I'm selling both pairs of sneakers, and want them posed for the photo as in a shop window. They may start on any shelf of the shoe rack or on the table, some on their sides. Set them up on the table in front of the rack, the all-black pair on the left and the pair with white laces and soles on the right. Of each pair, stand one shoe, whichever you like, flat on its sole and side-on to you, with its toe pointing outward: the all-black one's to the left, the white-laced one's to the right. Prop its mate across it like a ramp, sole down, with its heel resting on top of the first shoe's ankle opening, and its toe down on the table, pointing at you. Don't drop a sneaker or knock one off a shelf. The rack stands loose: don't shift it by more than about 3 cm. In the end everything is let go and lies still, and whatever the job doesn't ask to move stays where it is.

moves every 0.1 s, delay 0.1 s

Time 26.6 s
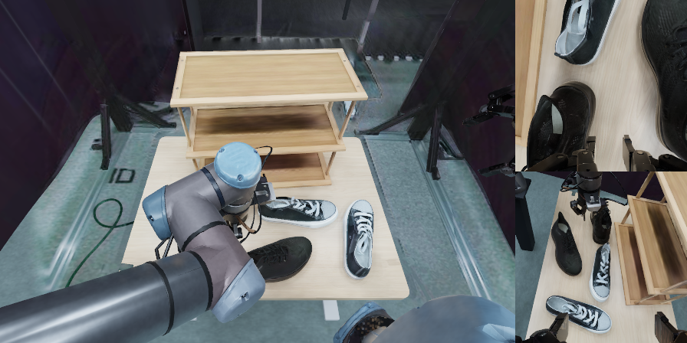C552 R587586326450584523499472596088 L479659324486598517526520406031

L516496437502483490500
L510498457501488494500
L506499473501493496500
L503499485500496498500
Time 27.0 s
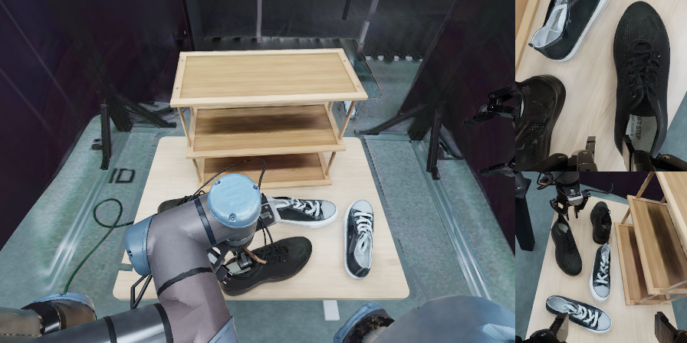C552 R587586326450584523499472596088 L484658309492598517542519411031

L502499492
L501499496
L501500498
hold
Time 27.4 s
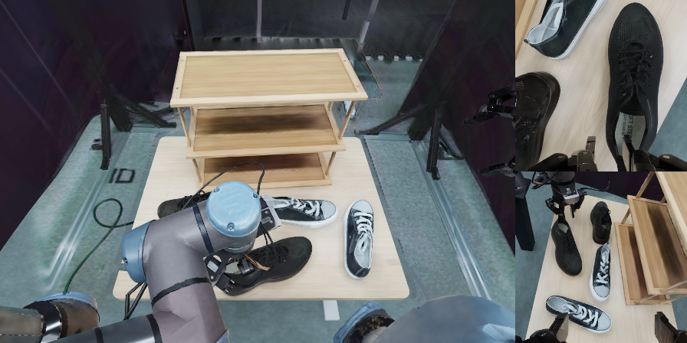C552 R587586326450584523499472596088 L484658306493598517544518412031

hold
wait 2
L500513502501500501500
L500527503502500502500
L499538506502500502500
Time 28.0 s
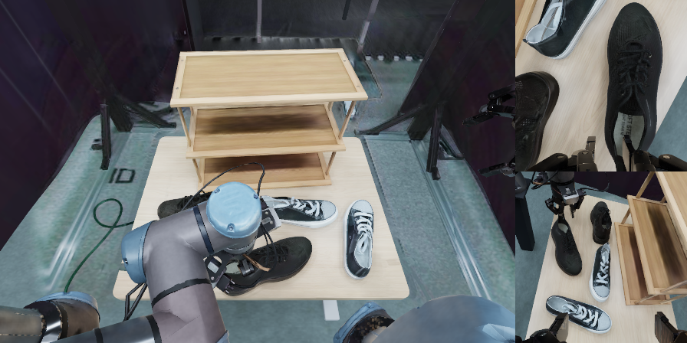C552 R587586326450584523499472596088 L484659306493598517544518412031

L497545507
L497544508
L496540508
L497529506
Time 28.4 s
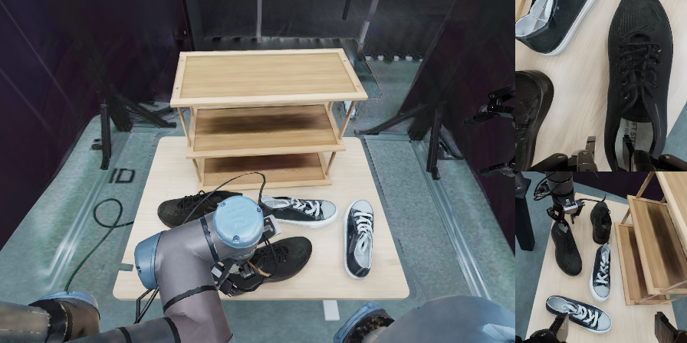C552 R587586326450584523499472596088 L484669307491598518544520412031

L498519504
L498510502501500500470
L499504501501500500470
L499501501501500500470
